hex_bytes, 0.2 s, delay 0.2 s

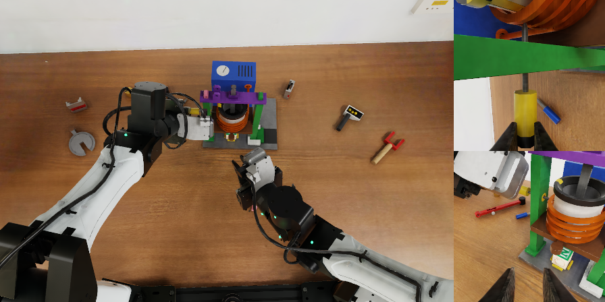R 33 614 218, -51 28 81, 84 0 54, 21. L -97 639 362, 32 66 68, -2 72 -69, 14. Camera 787, 1 93 37, 100 -1 0

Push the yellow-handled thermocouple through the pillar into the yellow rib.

800800800800800800CA98457F881680980580FFFF
